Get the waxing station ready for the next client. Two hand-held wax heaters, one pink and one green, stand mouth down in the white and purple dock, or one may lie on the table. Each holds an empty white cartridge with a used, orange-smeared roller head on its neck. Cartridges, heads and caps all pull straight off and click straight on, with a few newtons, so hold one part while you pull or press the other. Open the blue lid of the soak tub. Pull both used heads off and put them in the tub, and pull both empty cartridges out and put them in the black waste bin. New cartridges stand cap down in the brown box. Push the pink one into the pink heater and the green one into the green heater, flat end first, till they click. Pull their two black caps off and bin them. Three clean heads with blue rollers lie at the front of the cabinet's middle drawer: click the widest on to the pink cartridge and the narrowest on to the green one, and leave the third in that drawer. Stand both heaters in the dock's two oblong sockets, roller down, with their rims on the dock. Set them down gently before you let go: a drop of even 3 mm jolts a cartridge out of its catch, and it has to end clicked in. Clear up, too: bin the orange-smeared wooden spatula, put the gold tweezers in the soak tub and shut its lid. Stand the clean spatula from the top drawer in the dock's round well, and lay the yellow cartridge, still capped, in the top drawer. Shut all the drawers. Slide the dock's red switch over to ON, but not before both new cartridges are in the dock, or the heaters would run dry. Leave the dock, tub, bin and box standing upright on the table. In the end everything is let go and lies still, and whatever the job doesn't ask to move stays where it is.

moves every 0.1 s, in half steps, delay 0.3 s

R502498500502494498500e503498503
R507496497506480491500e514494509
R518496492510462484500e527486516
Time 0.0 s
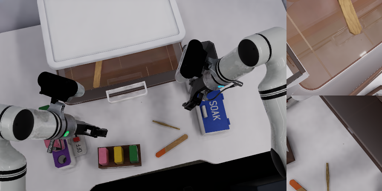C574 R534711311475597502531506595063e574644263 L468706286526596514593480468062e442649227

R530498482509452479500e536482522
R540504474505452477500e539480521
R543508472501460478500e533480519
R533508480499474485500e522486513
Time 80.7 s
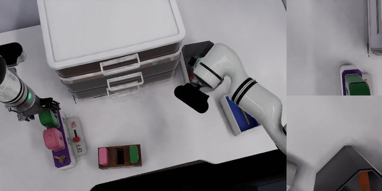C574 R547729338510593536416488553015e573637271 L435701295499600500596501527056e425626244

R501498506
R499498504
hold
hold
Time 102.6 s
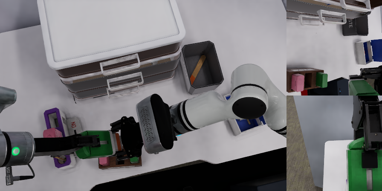C574 R482677272426566484479500598044e589641265 L474664270564576513574435516033e398609212

R500500500500500500490 L500500500500500500490
R500500500 L500500500500500500490
R489490502 L504496499506506493490
R492490500 L509496498
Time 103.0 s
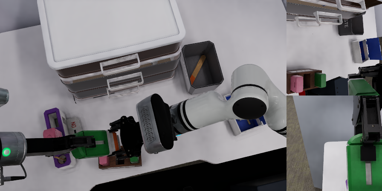C574 R482677272426566485479500598044e589641265 L473663270565575513573434513033e398610210

R492490498 L509496498
R492492498 L509496498
R492492500 L509496498
R492490498501500504514 L509496498
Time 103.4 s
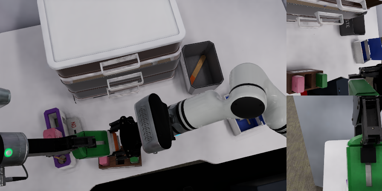C574 R482677272427567484479500598044e588640266 L473663270565575513574433512033e398609211

R492490498501500504511 L507496497
R492490498499500504509 L507496497
hold
L498502502
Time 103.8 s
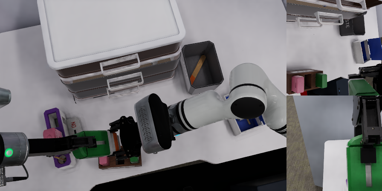C574 R482677272426566485479499598048e588640266 L474662269566574513573433512033e398609211

L498502502
hold
R505506503502500498500 L505510505498498500490
R513514507503500497500 L513518507498498498490
R515518505501498494500 L517522508499498496490
R515518505501500494500 L517524508499496494490
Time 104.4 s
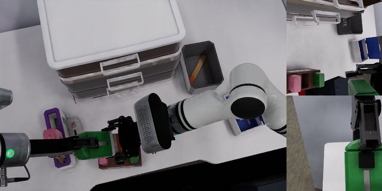C574 R481676272426566485479499598053e588640266 L474662269567574513573432512033e398610211

R515518505501500494500 L517524508499496494490
R513516505 L517522508499496496490
R504508501500500500460 L511512506
R498500498498500500460 L504504501
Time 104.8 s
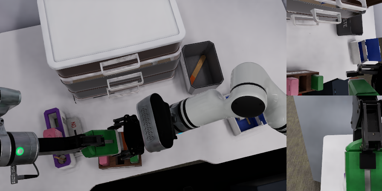C574 R485680274429569486479498598053e589640266 L477667271568572513571430513033e399614211

R496496499500500502460
R496494499500500502460
R496494499500500502460
R496496499 L501494496
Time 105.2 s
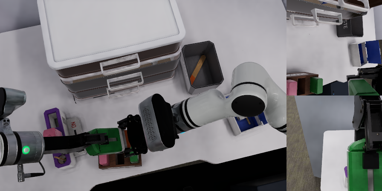C574 R486682274431571486478499598044e590640266 L478669272569571515570430514033e400616211

R496496499 L497490495498500502490
R496496501 L493486494499500504490
L493484496499502504490
R502502502 L493486496499502504490
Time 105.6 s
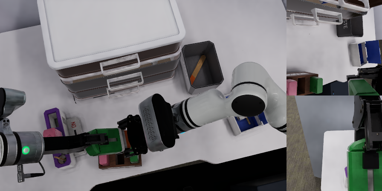C574 R486682274430570485478499598044e590640266 L478668272569571514570430515033e400615211

R505506503 L491484496499502504490
R507508504 L491484494499500506490
R509512504 L491484494
R513516507 L489484496499502504490
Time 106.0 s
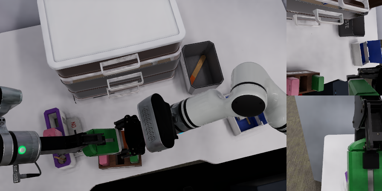C574 R484680273429568485478498597044e590640266 L477666271567573514572432515033e399613212

R515518507501502494490 L489484496499502506490
R519522508502502492490 L489482496
R523526509502502490490 L489484496499502506490
R524530511501502488490 L489484496
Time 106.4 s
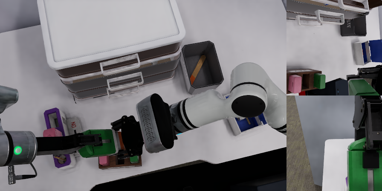C574 R483678272427566484478498597044e589640266 L475664270565575513573434516033e398610212

R528534512501502488490 L487482495501500506490
R532540513501502486490 L482490498504500493490
R540546515501502486490 L477498503507500477490
R548556516501502484490 L483500502499496484490
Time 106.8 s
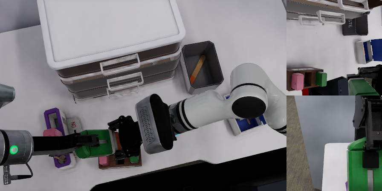C574 R481676272425564484478498597044e589640266 L474661270563577512575436516033e398607213

R543550511500502490490 L492500500
R522522503
R524526503
R522522503
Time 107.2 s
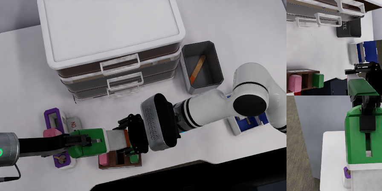C574 R487683274429569486478498598044e591640265 L471661270569571514569430515033e398610208

R520520502
R516516501
R514506501
R514498501
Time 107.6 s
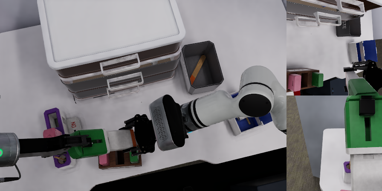C574 R491687275429569486478497598044e594641262 L471661270569571514569429515033e398610208

R516494501
R515494499
R515488499 L498492502
R516480499 L498484502
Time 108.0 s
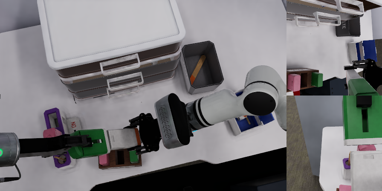C574 R493687276429569486479498598044e596641262 L471660270569571514569429515033e398610208

R518478500 L500478500
R518480500 L500480498
R511488498 L502488498
R505498497
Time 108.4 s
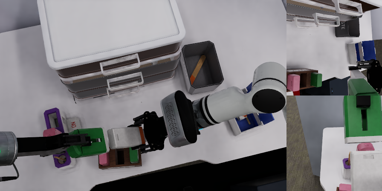C574 R496684277429569486479498598044e598640262 L471658270569571514569429515033e398609209

R503500497
hold
hold
hold
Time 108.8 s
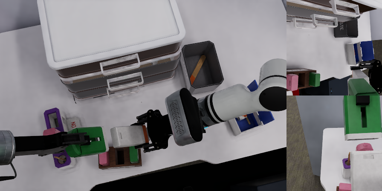C574 R497682277429569486479498598044e600638263 L471656270569571514569429515033e397608209

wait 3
R546534553513508488490e523488499
R643588645538520465490e563464491
R681596666544524458490e575458485
R610550587522514476490e541476490
R527510516503504495490
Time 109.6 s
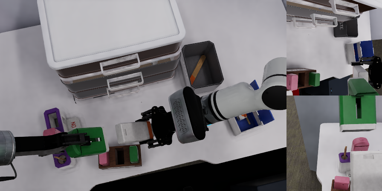C574 R504687285434574494481491598044e602637263 L471656270569571514569429515033e397608209

hold
hold
hold
hold
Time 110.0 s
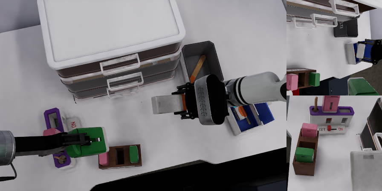C574 R523696301445583510488480597044e610632261 L471656270569571514569429515033e397608209

R505508507505496497490e500498502
R514522528517488489490e498492510
R529536555533478479490e498484518
R540544578549466470490e496478526
R549542596559452462490e496472530
R556534610565442455490e495466534
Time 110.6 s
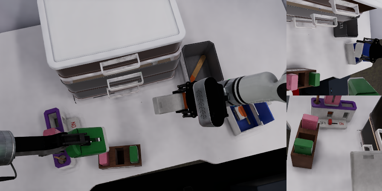C574 R525699304449585514480473594044e610631262 L471656270569571514569429515033e397608209

R552520618570434450490e492462535
R545504612569426447490e493462533
R533490601563424446490e491462531
R527486586556430451490e492464527
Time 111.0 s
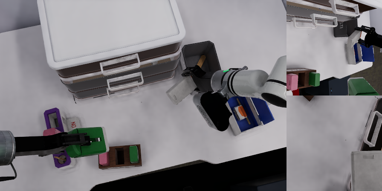C574 R535708323465587536436450559044e609625268 L471656270569571514569429515033e397608209

R515484565544436456490e493468523
R511486545532450464490e494476517
R504488529521472480490e496484509
R501494513508490491490e499494504
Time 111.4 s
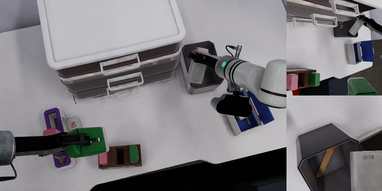C574 R542708341472579555405469495044e608619274 L471656270569571514569429515033e397608209

R501496504
R501498504
hold
hold
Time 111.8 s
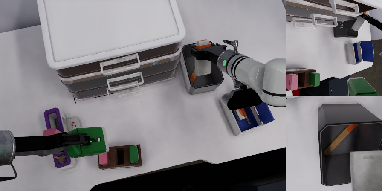C574 R543706346472576559405484475044e607616276 L471656270569571514569429515033e397608209

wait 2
R500512500
R500524500
R500532498
R501532496
R501532496
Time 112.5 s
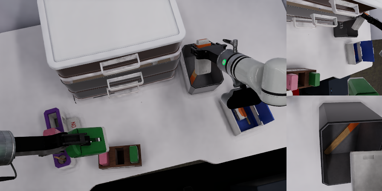C574 R543707347472575559405484475044e606617276 L471656270569571514569429515033e397608209

R499532496
R501526496
R499528496
R501530496
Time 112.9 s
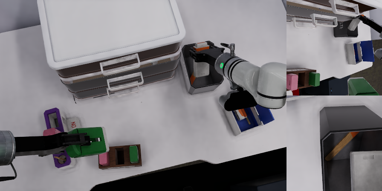C574 R543712347472575560405484475044e605621275 L471656270569571514569429515033e397608209

R501532494
R501532496
R501530496
R499526496
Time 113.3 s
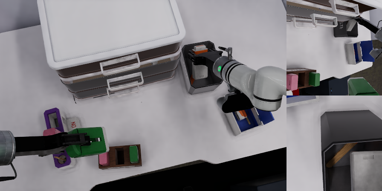C574 R543718347472575560405484475044e603625273 L471656270569571514569429515033e397608209

R498524498
R498518498
R499510496500500502514
R500504498500500502512
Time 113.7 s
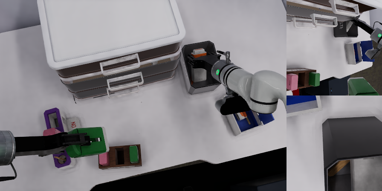C574 R543724347472575559404484475044e601628272 L471656270569571514569429515033e397608209

R502502498500500500510
hold
hold
R501502496
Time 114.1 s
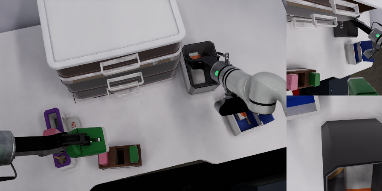C574 R543725347471575559405484474053e600630271 L471656270569571514569429515033e397608209

R500502498
R500490500
R500476500
R502470502
